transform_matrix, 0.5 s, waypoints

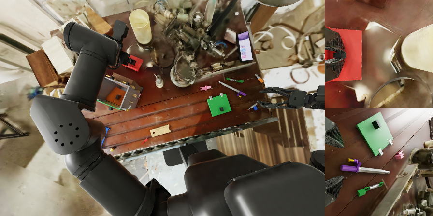R 218 -417 76, 36 64 -68, 82 -56 -9, 55. L 614 253 55, 22 -17 -96, -61 -79 0, 10. Camera 288 136 700, 1 1 -100, -25 -97 -1
right matrix: 0.439 0.822 0.363 0.218 0.523 -0.562 0.641 -0.417 0.730 -0.092 -0.677 0.076; gripper: 0.055
left matrix: 0.761 -0.609 0.224 0.614 -0.586 -0.793 -0.168 0.253 0.280 -0.003 -0.960 0.055; gripper: 0.010

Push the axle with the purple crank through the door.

right matrix: 0.481 0.741 0.468 0.216 0.419 -0.664 0.620 -0.436 0.770 -0.102 -0.630 0.059
left matrix: 0.761 -0.609 0.225 0.614 -0.585 -0.793 -0.168 0.253 0.281 -0.004 -0.960 0.055; gripper: 0.000
